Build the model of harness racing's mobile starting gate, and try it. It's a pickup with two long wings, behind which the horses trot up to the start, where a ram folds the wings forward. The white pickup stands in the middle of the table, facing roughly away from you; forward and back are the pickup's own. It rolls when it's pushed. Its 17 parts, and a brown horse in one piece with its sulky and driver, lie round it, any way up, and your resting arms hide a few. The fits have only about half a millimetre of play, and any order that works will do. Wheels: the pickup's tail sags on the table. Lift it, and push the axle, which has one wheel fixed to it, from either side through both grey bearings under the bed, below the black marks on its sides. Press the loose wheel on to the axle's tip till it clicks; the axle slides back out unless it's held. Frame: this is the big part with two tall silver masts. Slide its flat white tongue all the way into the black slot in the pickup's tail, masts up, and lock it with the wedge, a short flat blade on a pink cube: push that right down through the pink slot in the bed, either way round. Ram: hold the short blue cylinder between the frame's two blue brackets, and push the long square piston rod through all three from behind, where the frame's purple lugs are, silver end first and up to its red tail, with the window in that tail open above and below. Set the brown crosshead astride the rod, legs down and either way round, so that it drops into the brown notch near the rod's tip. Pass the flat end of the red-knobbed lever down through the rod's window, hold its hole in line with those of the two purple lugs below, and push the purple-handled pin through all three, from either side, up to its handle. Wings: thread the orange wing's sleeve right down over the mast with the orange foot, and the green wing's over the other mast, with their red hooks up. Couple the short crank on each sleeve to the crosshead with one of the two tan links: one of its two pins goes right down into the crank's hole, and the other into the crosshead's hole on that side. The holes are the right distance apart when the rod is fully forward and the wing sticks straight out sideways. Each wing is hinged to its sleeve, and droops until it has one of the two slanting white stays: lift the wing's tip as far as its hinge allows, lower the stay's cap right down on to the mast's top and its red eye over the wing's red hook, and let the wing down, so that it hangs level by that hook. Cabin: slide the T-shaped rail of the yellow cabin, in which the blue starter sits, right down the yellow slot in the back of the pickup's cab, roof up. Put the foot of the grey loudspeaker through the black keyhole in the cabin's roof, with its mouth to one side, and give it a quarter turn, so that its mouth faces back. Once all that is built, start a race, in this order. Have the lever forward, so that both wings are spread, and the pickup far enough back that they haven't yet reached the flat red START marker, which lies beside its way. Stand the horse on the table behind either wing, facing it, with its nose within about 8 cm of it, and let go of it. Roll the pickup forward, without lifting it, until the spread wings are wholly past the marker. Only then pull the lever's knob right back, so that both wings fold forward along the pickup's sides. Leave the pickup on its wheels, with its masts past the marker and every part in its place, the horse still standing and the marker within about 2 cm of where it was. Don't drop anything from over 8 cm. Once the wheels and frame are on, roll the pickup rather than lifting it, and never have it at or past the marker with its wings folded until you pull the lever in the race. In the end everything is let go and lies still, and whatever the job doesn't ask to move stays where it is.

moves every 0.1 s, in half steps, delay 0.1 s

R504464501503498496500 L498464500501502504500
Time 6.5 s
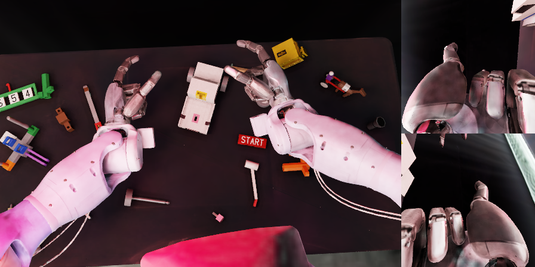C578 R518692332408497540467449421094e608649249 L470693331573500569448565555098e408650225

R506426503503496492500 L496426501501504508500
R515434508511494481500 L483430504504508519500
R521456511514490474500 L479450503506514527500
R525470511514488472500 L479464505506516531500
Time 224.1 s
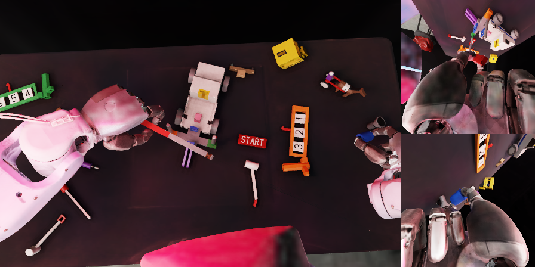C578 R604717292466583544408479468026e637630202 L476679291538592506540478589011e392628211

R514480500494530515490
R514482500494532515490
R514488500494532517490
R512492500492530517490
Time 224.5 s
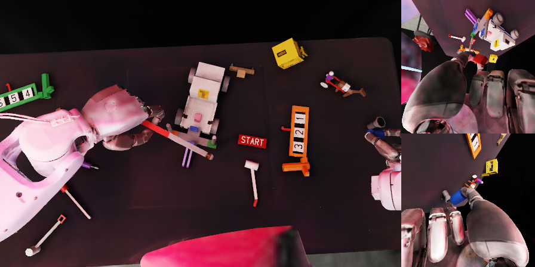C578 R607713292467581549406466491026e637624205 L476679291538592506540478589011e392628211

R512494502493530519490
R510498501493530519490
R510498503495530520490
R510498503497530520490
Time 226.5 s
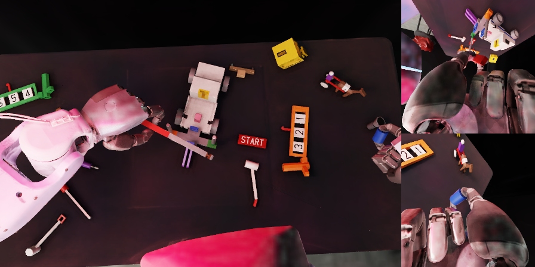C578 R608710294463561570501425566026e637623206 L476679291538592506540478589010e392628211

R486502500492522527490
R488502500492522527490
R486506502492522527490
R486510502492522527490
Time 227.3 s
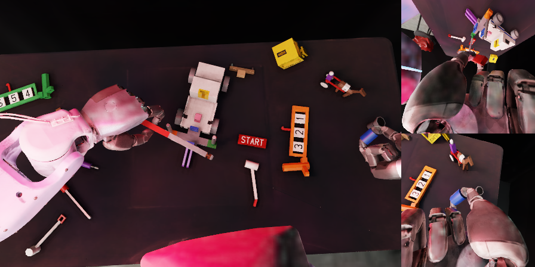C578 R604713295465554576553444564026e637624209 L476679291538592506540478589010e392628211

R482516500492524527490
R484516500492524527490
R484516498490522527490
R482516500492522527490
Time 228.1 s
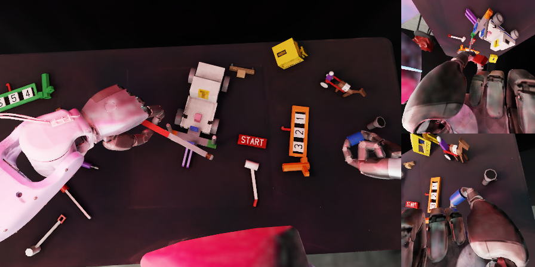C578 R599719295471551581585475547026e636626213 L476679291538592506540478589010e392628211

R490510499496510514490
R490510501496512516490
R488510500496512516490e498514502
R490508501496510512490e498514498
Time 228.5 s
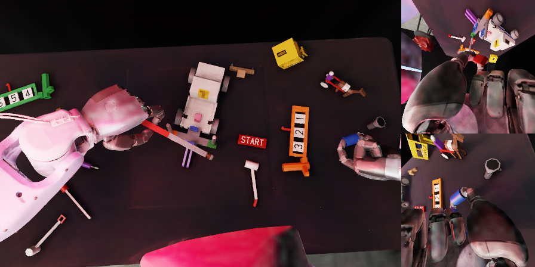C578 R597721295472551582591487539026e635627215 L476679291538592506540478589010e392628211

R494510497497506508490
R494510499497504506490
R494508501499504504490
R494508499499504504490
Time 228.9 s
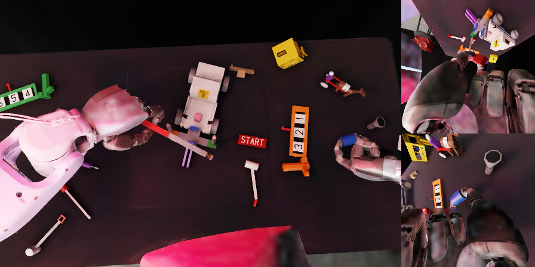C578 R597723295474551582593492535026e635629216 L476679291538592506540478589010e392628211

R494508499
R494506501499502504490
R496504501
R496506499499502504490
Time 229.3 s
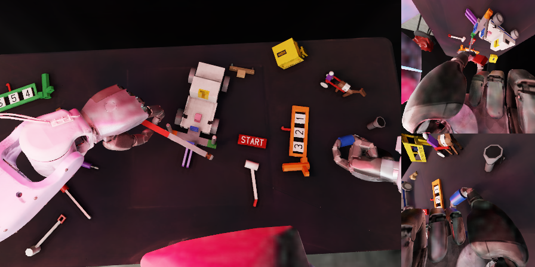C578 R596724295474551582594494533026e634630217 L476679291538592506540478589010e392628211

R496506499
R496506499
R496506501
R496508501498500502490
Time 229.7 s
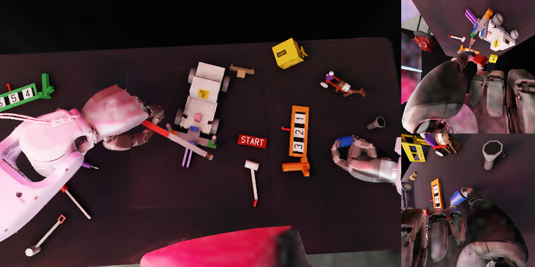C578 R596726295474551582595496532026e634630218 L476679291538592506540478589010e392628211

R496508499
R496508499500502502490
R496506501
R496502499
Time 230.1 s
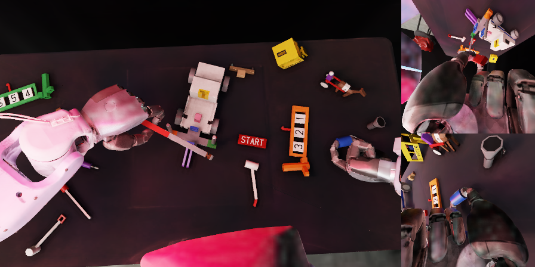C578 R596727295475551582595497531026e634631219 L476679291538592506540478589010e392628211

hold
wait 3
R498502502499498504490
R498506502497498504490
R498506500
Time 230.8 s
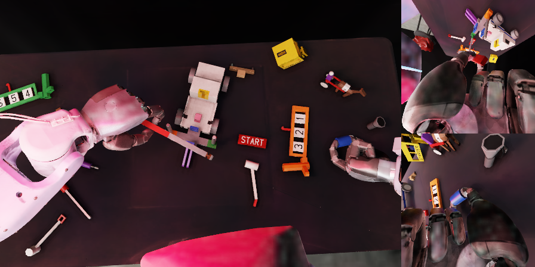C578 R596728295474551582595498532026e633632219 L476679291538592506540478589010e392628211

R500504500498498502490
R500506500497496504490
R498506500
R498504500
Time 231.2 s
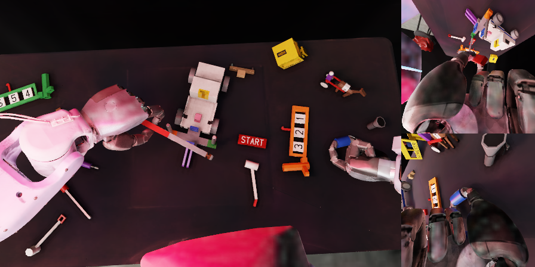C578 R595729295472552581594500533026e633633220 L476679291538592506540478589010e392628211

R500504500
R502504500
R500504502
hold
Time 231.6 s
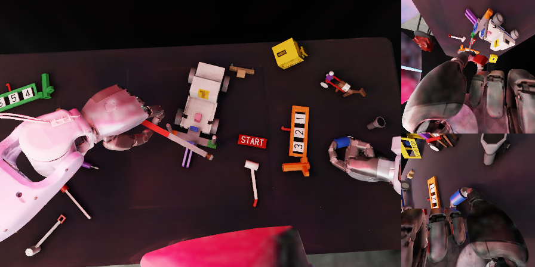C578 R595730295472552581594500533026e633633221 L476679291538592506540478589010e392628211

hold
hold
hold
R500500500500500502528
R500500500500500500528
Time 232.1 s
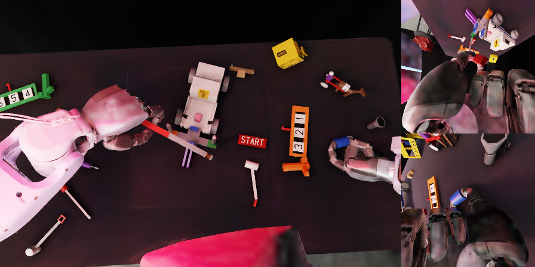C578 R595730295471552581594500533026e633634221 L476679291538592506540478589010e392628211

R502500498500500500522
hold
hold
hold
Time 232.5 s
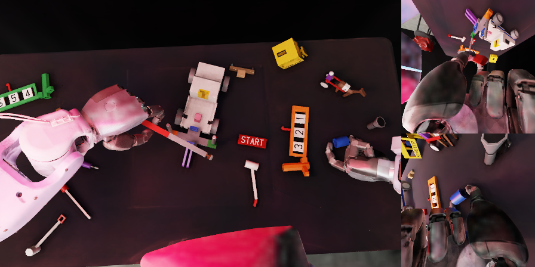C578 R595730295471552581594501533048e633634220 L476679291538592506540478589010e392628211

hold
hold
hold
hold
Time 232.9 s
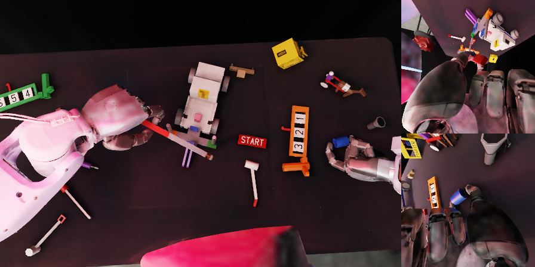C578 R595730295471552581594501533049e633633220 L476679291538592506540478589010e392628211

hold
R496464499503496496500
R494428499505490493500
R492440503512482487500
R486466500516476484500
R482480500517474482500
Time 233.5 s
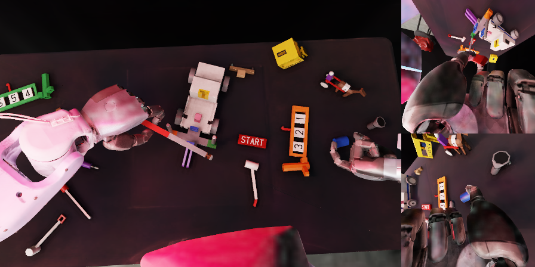C578 R594720294467550580590491543049e635629215 L476679291538592506540478589010e392628211

R484486502517474482500
R484486502517474482500
R482486500517474482500
R482486500519472482496
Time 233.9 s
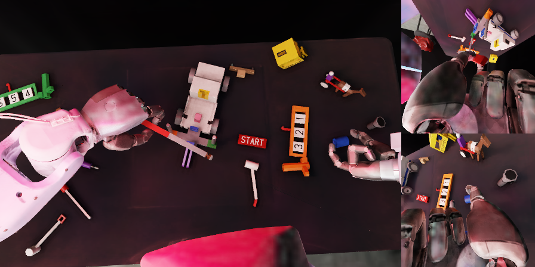C578 R590717294457546578577473558049e635627214 L476679291538592506540478589010e392628211

R484486502519472482500
R484486502518474484500
R484488500518472486500
R484488500518472486500
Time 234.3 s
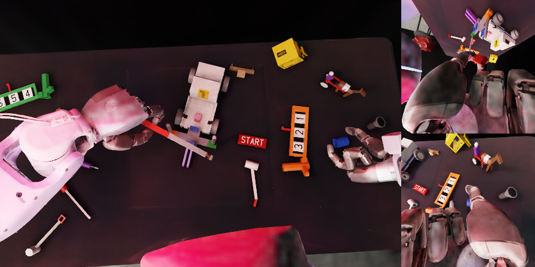C578 R587715293447542574558455567047e635627214 L476679291538592506540478589010e392628211

R482488500520472487500
R484488500520472487500
R484488500520472487500
R484488500520472489500
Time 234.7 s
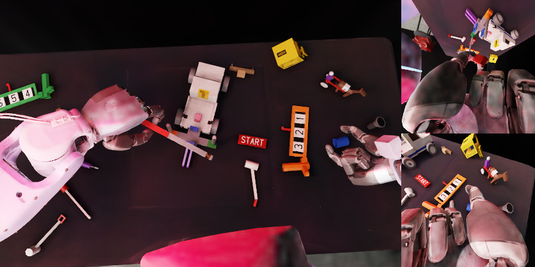C578 R584713292437538567537439570047e636626213 L476679291538592506540478589010e392628211

R484490500518472488500
R486494500520472489500
R486496500520472489500
R486498498518470488500
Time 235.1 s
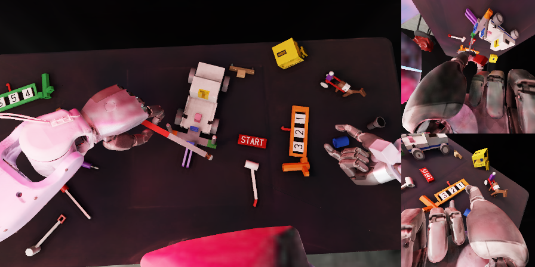C578 R581712292427536558516426565047e635626214 L476679291538592506540478589010e392628211

R486500498519470490500
R488500498517468490500
R488500498517468490500
R488498502517468490500
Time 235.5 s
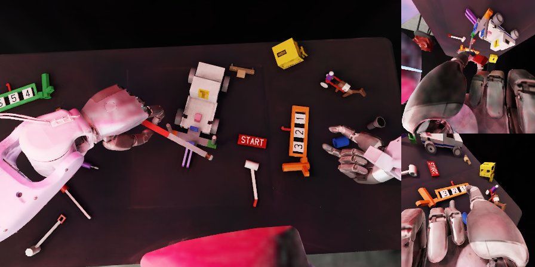C578 R579713291419535546495416555047e635626215 L476679291538592506540478589010e392628211

R490498501518470488500
R490498501519470490500
R490500499517470490500
R492502499517470490500
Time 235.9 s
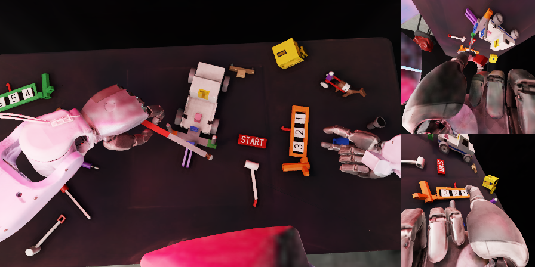C578 R578713291413537532477411539047e634625218 L476679291538592506540478589010e392628211

R492500499517468490500
R492500499517468490500
R494500499517470490500
R494500499517470490500
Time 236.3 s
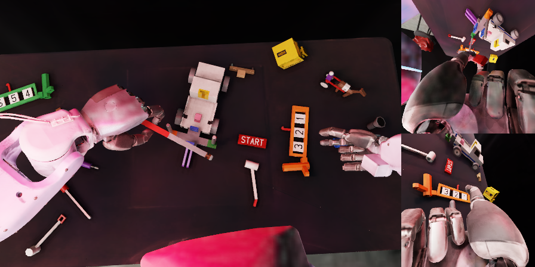C578 R577714290410541516463409520047e634625220 L476679291538592506540478589010e392628211

R494500499517468490500
R494500499515468490500
R496500499515468490500
R498500500515468490500
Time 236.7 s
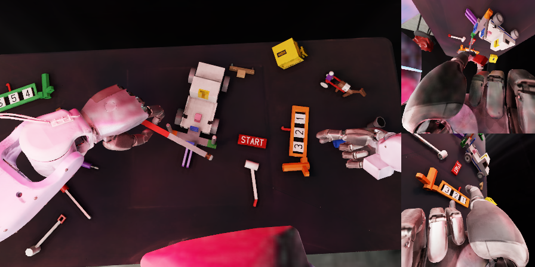C578 R577714290412547500453412498047e633625222 L476679291538592506540478589010e392628211

R498500500515468490500
R498498500515468490500e494486517
R500498500515468490500e494484517
R500498502516468488500
